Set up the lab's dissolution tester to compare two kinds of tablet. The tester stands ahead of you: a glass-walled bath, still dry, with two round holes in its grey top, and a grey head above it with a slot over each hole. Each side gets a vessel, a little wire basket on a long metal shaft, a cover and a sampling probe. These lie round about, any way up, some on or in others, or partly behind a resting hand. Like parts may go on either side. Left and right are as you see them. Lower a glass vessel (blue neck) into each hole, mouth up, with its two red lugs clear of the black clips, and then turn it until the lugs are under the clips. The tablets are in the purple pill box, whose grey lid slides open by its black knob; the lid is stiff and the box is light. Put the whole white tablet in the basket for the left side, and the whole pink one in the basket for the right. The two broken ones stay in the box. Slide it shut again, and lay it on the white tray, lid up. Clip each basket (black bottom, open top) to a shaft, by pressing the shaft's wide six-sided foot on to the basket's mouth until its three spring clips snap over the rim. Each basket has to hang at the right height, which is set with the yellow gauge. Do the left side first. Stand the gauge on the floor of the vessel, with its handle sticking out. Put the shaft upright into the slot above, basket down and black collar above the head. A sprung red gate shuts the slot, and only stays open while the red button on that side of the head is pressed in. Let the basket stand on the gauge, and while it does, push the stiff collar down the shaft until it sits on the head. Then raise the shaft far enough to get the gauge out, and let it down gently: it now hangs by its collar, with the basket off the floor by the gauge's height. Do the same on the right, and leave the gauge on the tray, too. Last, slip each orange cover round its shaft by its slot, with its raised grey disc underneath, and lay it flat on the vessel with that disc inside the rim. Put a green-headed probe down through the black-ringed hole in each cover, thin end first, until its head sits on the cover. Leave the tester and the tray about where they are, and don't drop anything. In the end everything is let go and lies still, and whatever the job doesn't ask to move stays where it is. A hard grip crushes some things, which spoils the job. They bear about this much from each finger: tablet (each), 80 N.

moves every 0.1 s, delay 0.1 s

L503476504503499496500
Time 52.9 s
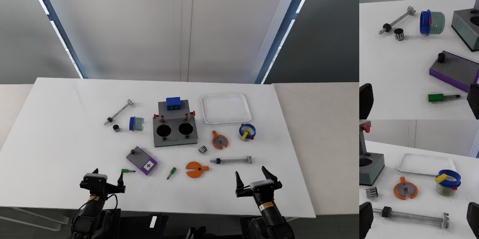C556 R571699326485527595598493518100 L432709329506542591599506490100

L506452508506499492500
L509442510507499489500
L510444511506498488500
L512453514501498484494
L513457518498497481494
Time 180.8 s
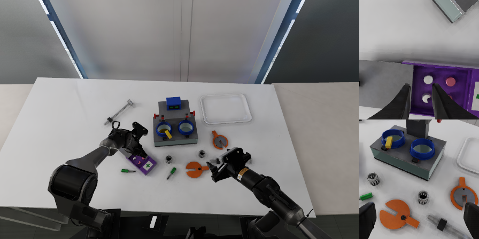C556 R540692337457559568584499554093 L455725360507597525580510441025

L512510490494504499500
L510511492495503499500
L508512493496503500500
L507511494496503500500
L506511494497503500500
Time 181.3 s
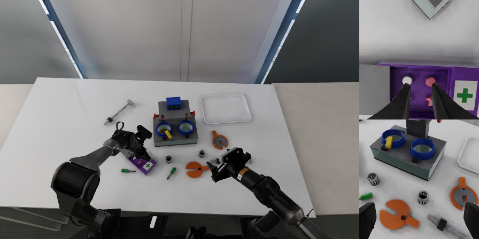C556 R540692337457559568584499554093 L459727357510598519578504438025

L506511494497502500500
L506511495497502500500
L505509496498502500500
L503507498
L501505499
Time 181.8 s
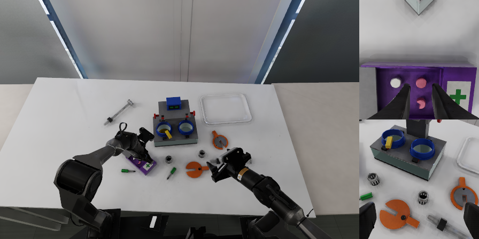C556 R540692337457559568584499554093 L461730355511598515577501437025

L501505500
L501505500
L500504500
L500503499
hold
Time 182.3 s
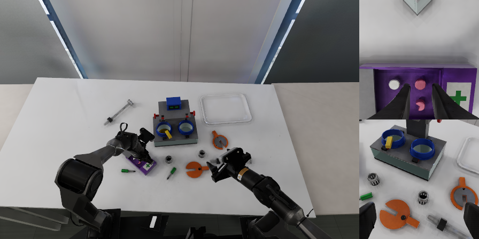C556 R540692337457559568584499554093 L461731355511598515577501436025

hold
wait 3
L500503501
L499507501499500499500
L499509501
L499509501
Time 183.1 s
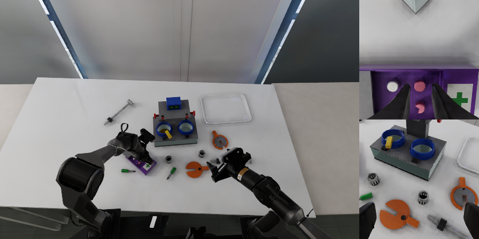C556 R540692337457559568584499554093 L462732355512598514576500435025

L499507502
L499506502
L499506502
L500507502
L500504501
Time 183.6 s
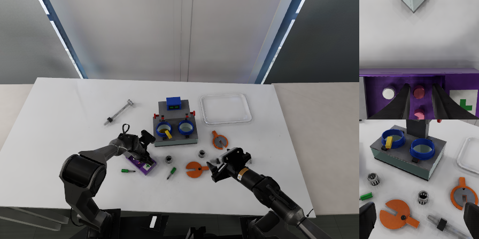C556 R540692337457559568584499554093 L462736355512598514576500435025

L499501501
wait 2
L499501500500499500495
L499501500500499500495
L499501500500499500495
hold
